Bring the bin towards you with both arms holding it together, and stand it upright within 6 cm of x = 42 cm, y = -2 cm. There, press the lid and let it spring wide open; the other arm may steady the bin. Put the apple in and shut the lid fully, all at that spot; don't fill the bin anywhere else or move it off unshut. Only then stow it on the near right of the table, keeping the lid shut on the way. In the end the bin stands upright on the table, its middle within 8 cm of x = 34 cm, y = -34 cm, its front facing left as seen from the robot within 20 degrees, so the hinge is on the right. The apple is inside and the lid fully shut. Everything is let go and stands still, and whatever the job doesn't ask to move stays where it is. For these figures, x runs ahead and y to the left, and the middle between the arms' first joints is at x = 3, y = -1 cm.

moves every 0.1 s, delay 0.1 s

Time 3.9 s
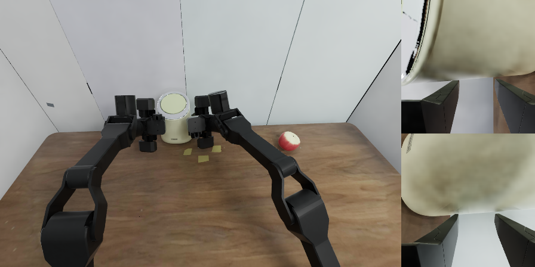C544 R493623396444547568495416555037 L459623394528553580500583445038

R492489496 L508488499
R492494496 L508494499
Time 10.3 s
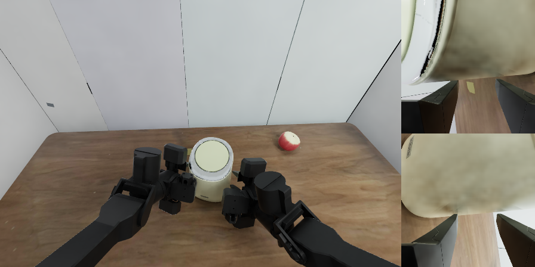C544 R524624329464544583512414550039 L491624337547551572486585449039

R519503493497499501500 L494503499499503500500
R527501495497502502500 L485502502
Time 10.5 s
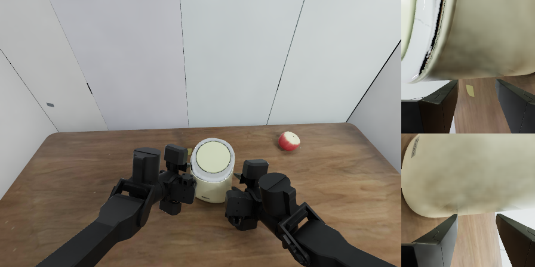C544 R526625328462545581511415552039 L492624336551551569485584448039

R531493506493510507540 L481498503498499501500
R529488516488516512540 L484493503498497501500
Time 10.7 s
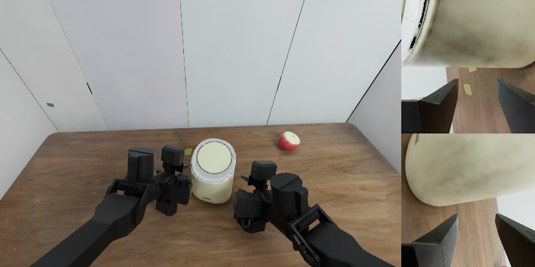C544 R531625327463547580514417555045 L489625336551552568485584447039

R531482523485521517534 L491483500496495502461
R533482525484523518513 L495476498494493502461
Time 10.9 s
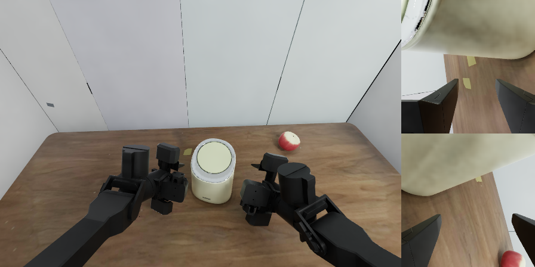C544 R537622331469551580529425559079 L486623337549554568485582445032

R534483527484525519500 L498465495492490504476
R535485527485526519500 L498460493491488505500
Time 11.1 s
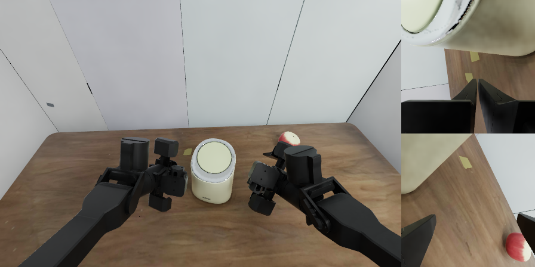C544 R544618337477557579548436560085 L485617336544558568486579441001

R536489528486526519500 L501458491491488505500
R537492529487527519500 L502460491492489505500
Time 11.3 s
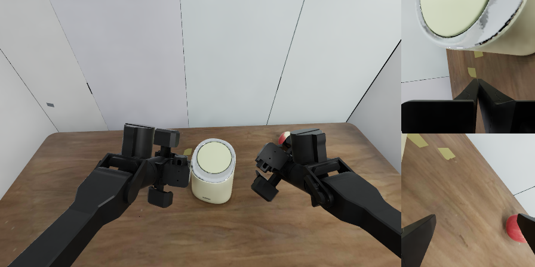C544 R551616342484562576566450555085 L485609335536564568488575435000

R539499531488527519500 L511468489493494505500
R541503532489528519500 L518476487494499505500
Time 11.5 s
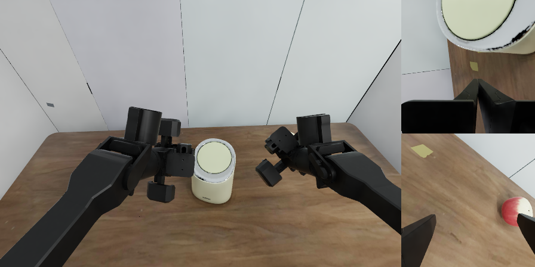C544 R559615348490568573582464545085 L486601333529569566490571430000

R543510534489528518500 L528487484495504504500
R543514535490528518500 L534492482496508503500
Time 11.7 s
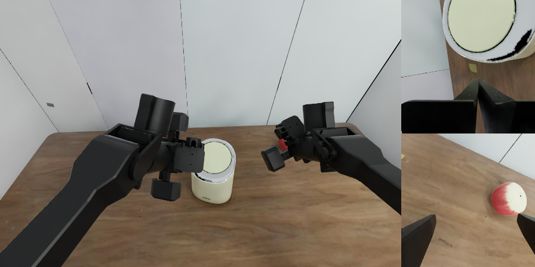C544 R567616355496572569593478529085 L491597330527572563488568428000

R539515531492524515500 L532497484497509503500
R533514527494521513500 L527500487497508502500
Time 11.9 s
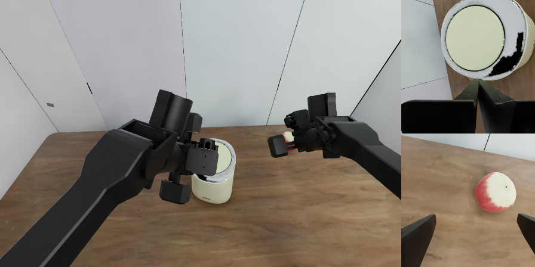C544 R576620362500577564599490512085 L498596327530575560482566427000

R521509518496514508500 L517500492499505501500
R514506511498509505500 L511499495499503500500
